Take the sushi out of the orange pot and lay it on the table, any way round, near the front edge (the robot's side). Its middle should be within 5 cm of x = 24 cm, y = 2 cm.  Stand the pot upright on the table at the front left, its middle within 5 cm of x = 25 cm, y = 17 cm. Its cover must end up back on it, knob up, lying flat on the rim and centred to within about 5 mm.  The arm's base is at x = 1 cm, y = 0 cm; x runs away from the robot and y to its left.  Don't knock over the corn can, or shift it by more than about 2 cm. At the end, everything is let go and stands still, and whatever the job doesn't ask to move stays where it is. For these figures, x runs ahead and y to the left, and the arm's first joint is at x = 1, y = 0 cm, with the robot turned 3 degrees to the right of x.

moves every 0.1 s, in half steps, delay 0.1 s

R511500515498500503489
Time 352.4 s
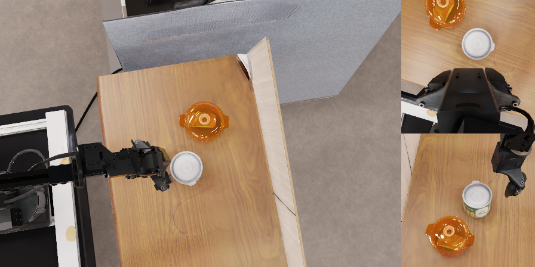C580 R480701268513599506451502587051

R522504531498500506489
R533506546499500509494
R537514558496498512500
R530514554496496509500
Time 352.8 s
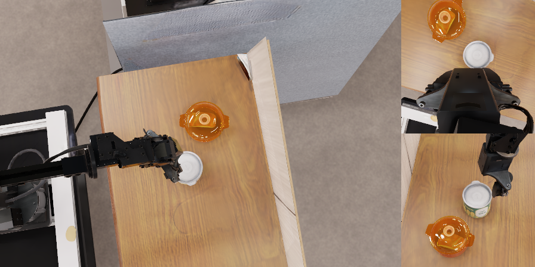C580 R485698272514599506452502588041

R528518554497496510500
R535518557497498510500
R533518553496498509500
R530532554495498511500
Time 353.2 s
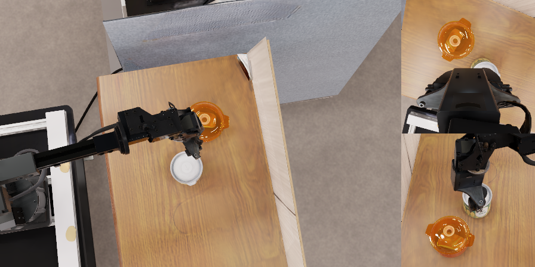C580 R495699283510599504451501587041

R530538551497498510500
R525542545497498510500
R511532530496500509500
R502534518497500508500
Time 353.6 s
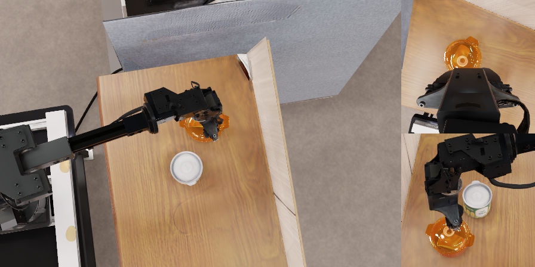C580 R502703291506600503451501587041

R500536514497500508500
R501534513498500506500
R501530513
R499526512498500506500
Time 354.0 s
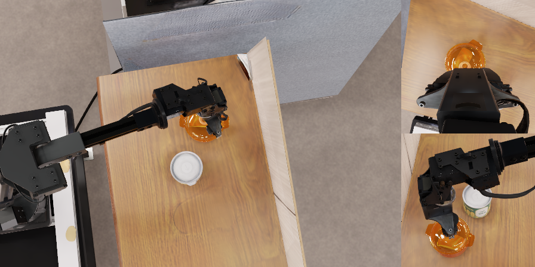C580 R503707293503600501451500587041

R500524510
R497526508
R491526506
R490522503
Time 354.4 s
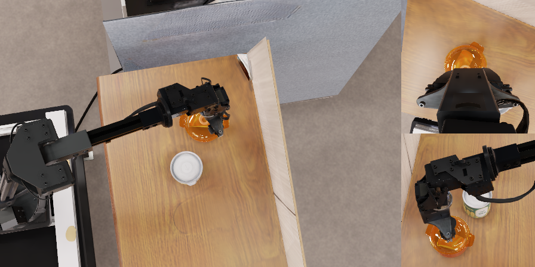C580 R503710294502600501451500587041

R492518504
R494514505
R495510507
R495510507
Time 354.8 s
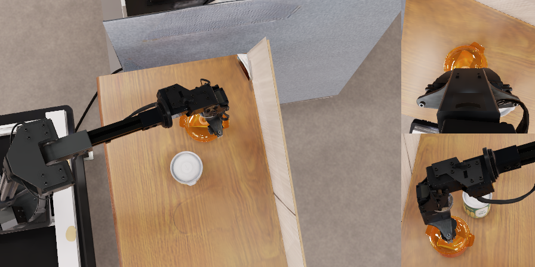C580 R503711294502600501451500587041

R495510504
R495510507
R495508504
R498504503
hold
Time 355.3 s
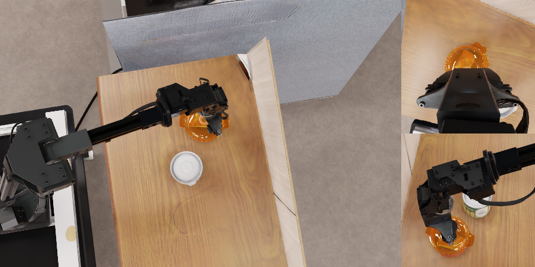C580 R503712294502600501451500587041

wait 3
R499512502
R496524502
R496526499
R497522500
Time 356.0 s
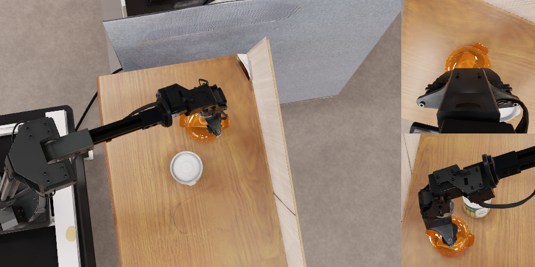C580 R503715295502600501451500587041

R500512500500500500460
R498504499500500500460
R498500499500500500475
R500500500500500500479
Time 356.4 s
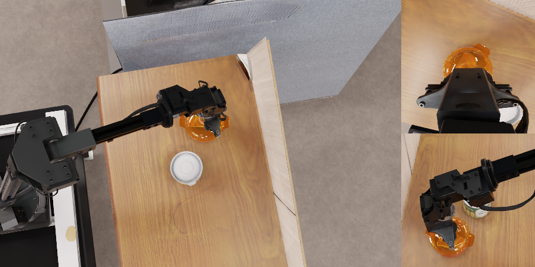C580 R502717295502600501451500587022

R500500500500500500479
R498500499500500500479
R502480501
R504458501
R504454501
R502460501
R500472500
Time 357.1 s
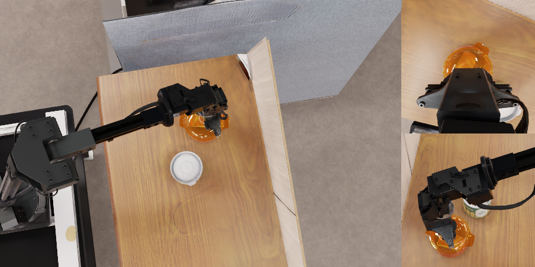C580 R502715294500600500451500587022

R501480498
R500488500
R500486500
R500488500
R498490499
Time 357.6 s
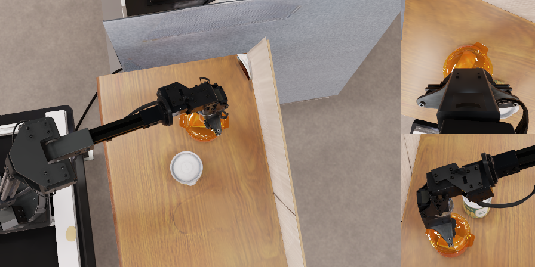C580 R503713295501600500451500587022

R500490500
R500492500
hold
hold
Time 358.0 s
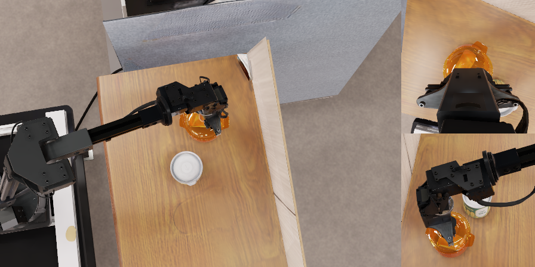C580 R502712294501600500451500587022

hold
R494498474500508500490
R487494449500518500490
R480492434500522500490
R480496429501520498490
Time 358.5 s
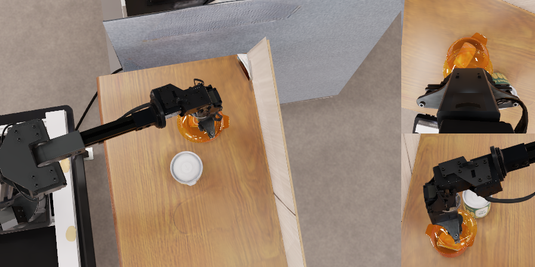C580 R499710291499600499454500589022

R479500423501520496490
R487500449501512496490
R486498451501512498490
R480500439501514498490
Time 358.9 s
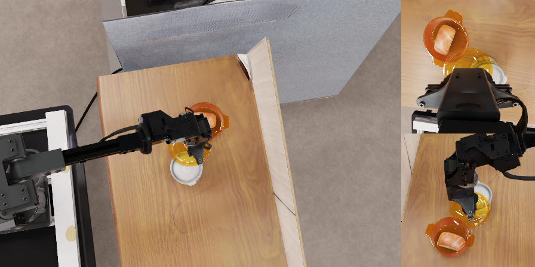C580 R494710280499600500464500593022

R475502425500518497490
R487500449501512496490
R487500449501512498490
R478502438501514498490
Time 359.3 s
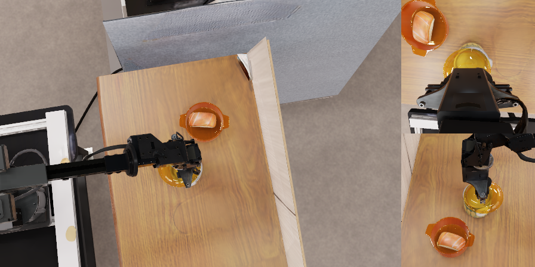C580 R490710270499600500472500596022

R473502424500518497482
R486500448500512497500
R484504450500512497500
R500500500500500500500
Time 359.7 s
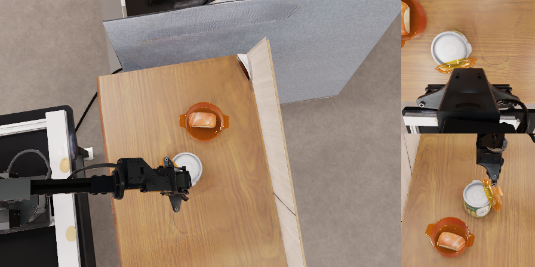C580 R486710259499600499481500598000

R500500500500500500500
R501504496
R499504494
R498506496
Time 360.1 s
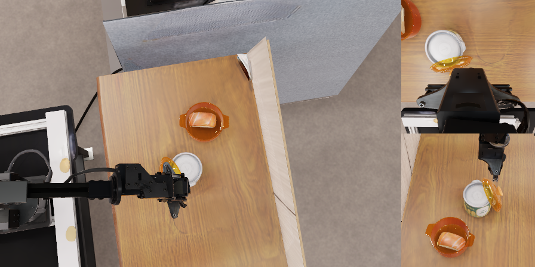C580 R486709257500600499482501598000

R490508497505496486540
R480508500511494471540
R474506501513492465528
R477504501510492463508
R481508496510494463500
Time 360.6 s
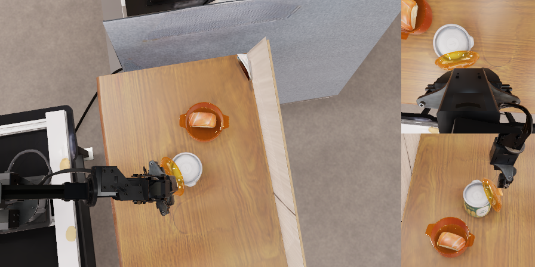C580 R482711259518598507474498597039

R481510496512494462500
R482510494511496464500
R483510493512496467500
R489512495509496470500
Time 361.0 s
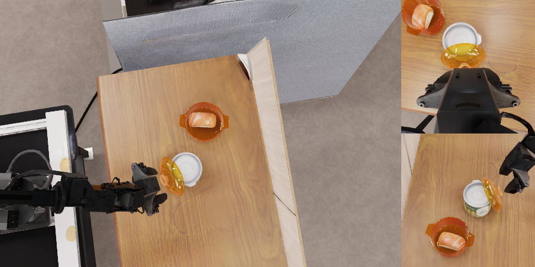C580 R479713261542589519465496594039

R491512491507500473500
R491516491506502477500
R490522490504504483500
R493518490501504491500
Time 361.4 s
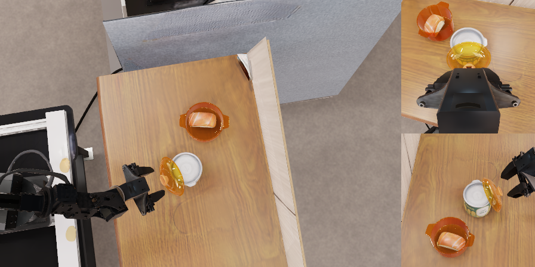C580 R477714262558576529459497591039

R495514494503502490500
R496510499506498482500
R494518498508498479500
R496520499510496475500
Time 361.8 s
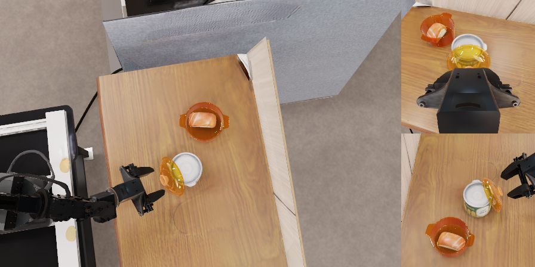C580 R478714262569565532457501590039

R498520496512498477500
R500522493512498477500
R496522492507500490500
R493520490503504507500
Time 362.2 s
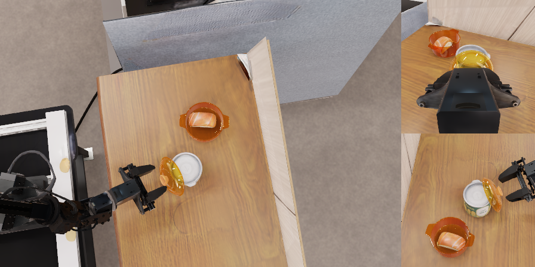C580 R479715263578546542452503587039

R495510494
R496508495
R496508495
R496508495
R496506495
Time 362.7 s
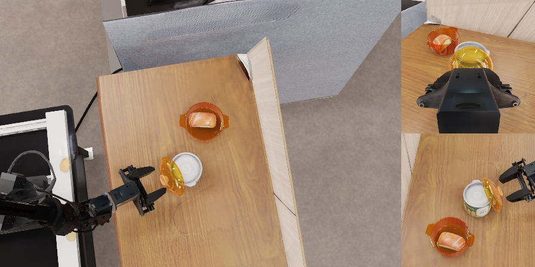C580 R479716263578547541452503588039

R497506498
R498504499
hold
hold
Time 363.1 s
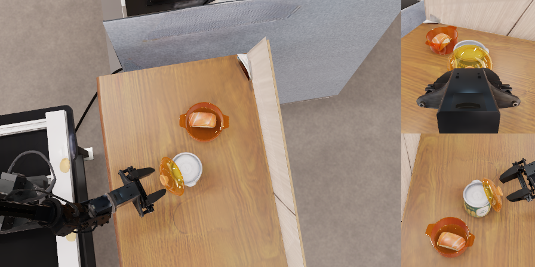C580 R478717262578547541453502588039

hold
R510504503
R518508506
R521506508
R517506507
R511506508
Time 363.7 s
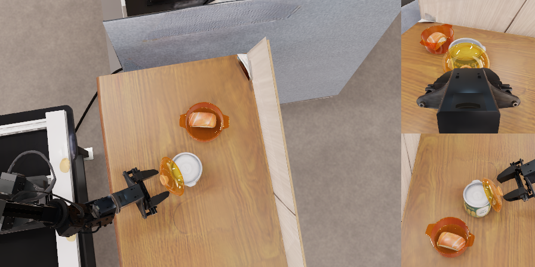C580 R480719262579548539456500590039

R511504508
R510500507
R507498507
R505498503498498499461
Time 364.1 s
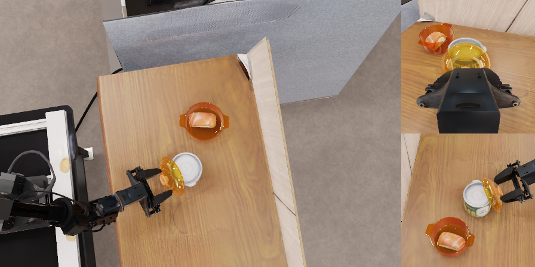C580 R482720262578548539455500589039

R505498503498498499461
R505498503498498499477
R505498503500498497479
R503500502498500499479
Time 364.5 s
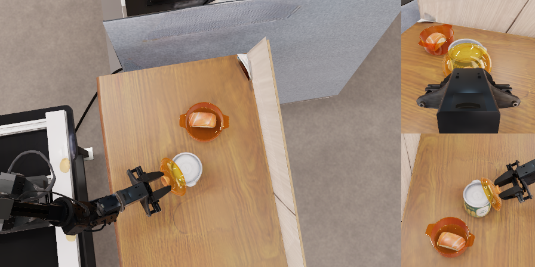C580 R482720262578548539455500589022

R502500501500500500479
R492496497
R485490494
R479486488
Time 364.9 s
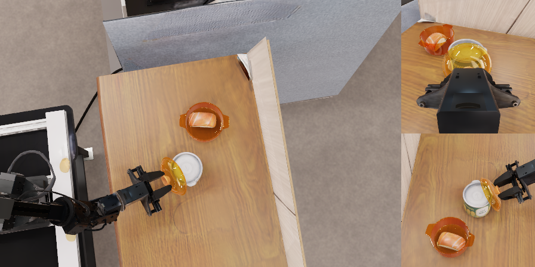C580 R482720263578548540454501589022

R478482487
R478480482
R480480483
R488486486
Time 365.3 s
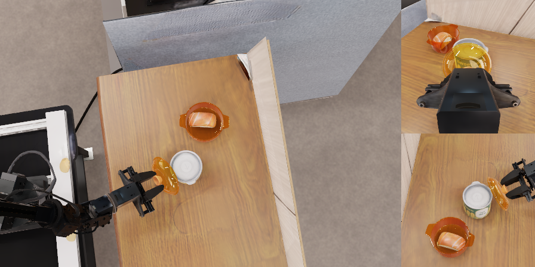C580 R478717262577549542452501587022

R496492492
R496498495
R495500497
R498500496
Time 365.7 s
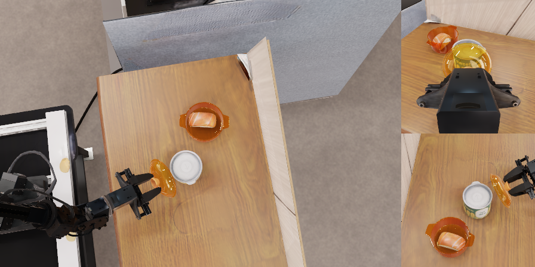C580 R477716261577548541452501588022

R497498498
R497498498
hold
hold
hold
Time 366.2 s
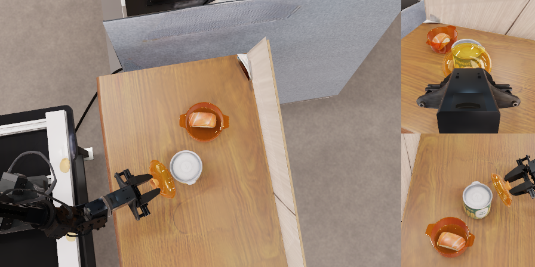C580 R477715261578548541453501588022

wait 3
R503498490496504512490
R507496480492506521490
R508488481489506522490
R510488485489508522490
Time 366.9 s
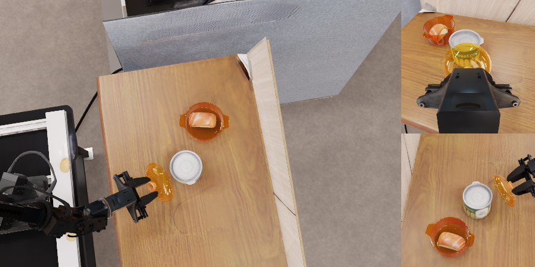C580 R475717259571560537456496590022

R510490490489504519490
R510492490490502517490
R507500490492502519490
R505506489490504520490
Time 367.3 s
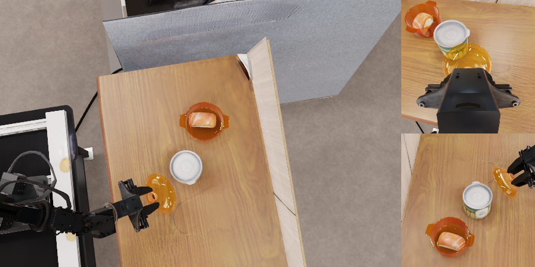C580 R476717254561574527464495593022

R506506492491504523490
R506506495490502525490
R507508493489502526490
R506512492491504530490
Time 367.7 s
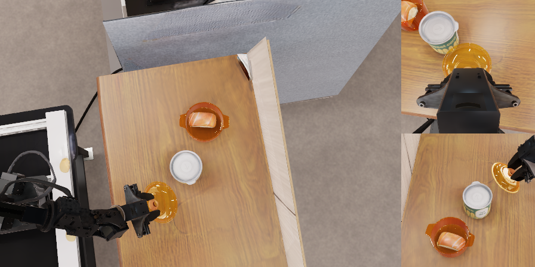C580 R476717250551584518471497596022

R506516495492502536490
R506518495492504539490
R507522497490504537490
R508524499489504539490
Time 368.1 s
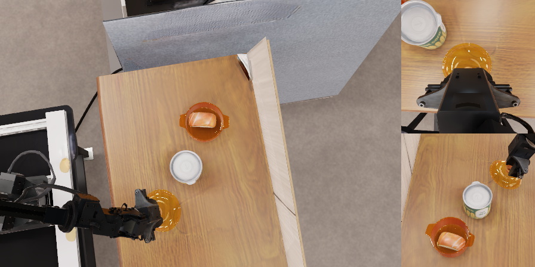C580 R477720246529596507479499598022

R508524503491504540490
R508524506493502534490
R505520506494502525490
R500520507497500515490
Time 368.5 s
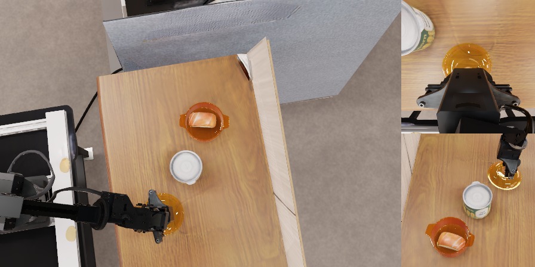C580 R479723245506600500485501599022

R496518509500496507490
R496518509
R495518507
R498516506500498503517
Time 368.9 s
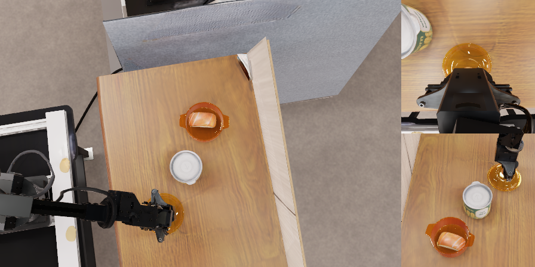C580 R479725245503600499485501599022

R498514506500498503517
R495514507501496506513
R497508508
R498506506
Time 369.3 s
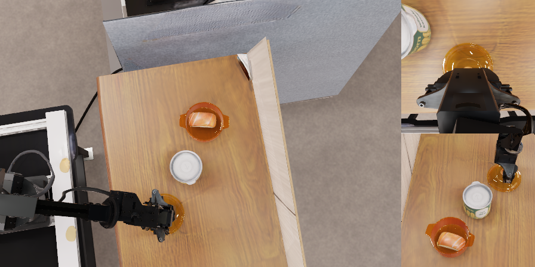C580 R479726245502600499485501599038

R498504506
R499502504
R499504504
R499504504
hold
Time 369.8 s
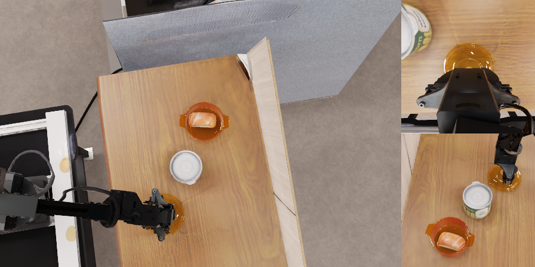C580 R479727246502600499485501599038

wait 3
R502476494
R507448487
R514436515500506497500
R526430543500510493500
R529448563499506494500
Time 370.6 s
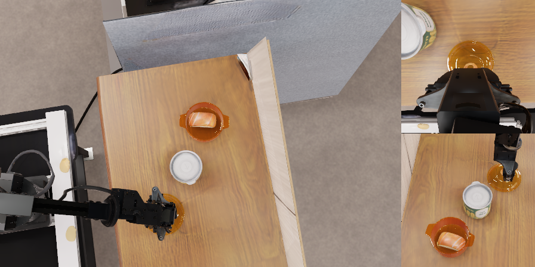C580 R479721248497600500487500599038

R534468569499502494500
R528480567500500497500
R528486564500502497500
R528494567500504500500
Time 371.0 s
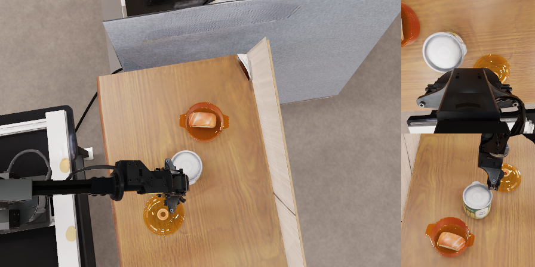C580 R486714261501600500492500600038

R527496566500502500500
R527496566500502500500
R528496567500504500500
R528496567500504500500
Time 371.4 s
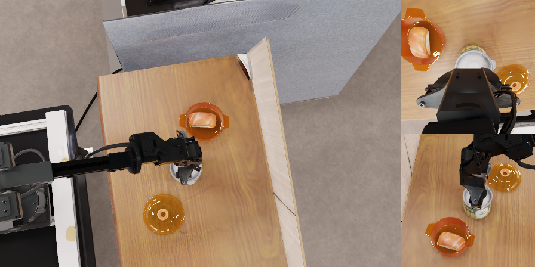C580 R492714274501600501496499600038

R527498566500504500500
R526498563498504499500
R524498556
R515498538500502500500
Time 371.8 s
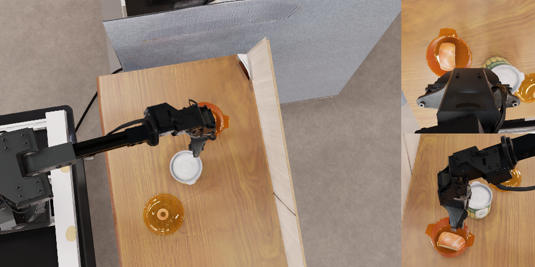C580 R498714287501600501499499600038

R510506527
R510512520500504500500
R509514519500504500500
R508508516
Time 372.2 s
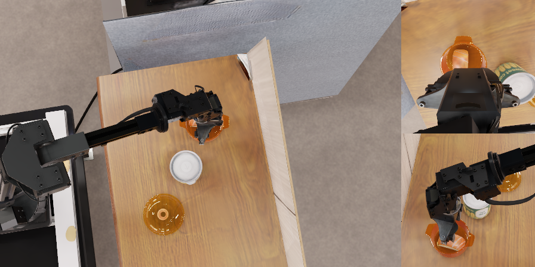C580 R500717293501600501501499600038

R508504513500504500500
R507500510
R502504504
R497506498
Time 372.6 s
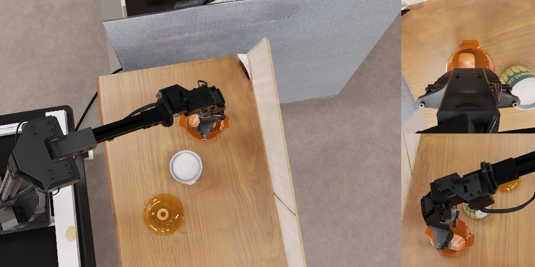C580 R501719295500600501502499600038

R498506496
R501504496
R502498497
R504494498
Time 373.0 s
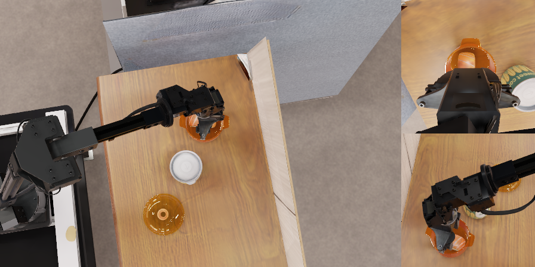C580 R501720295500600500502500600038

R504494498
R504494498
R504494498
R504494498
R503496500
hold
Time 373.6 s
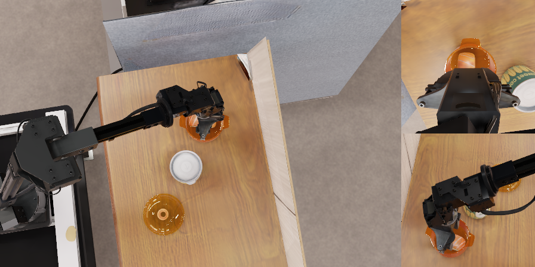C580 R501721295500600500502500600038

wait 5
R502514494
R505530486
R503532490
R501530496
R498520499499500502463
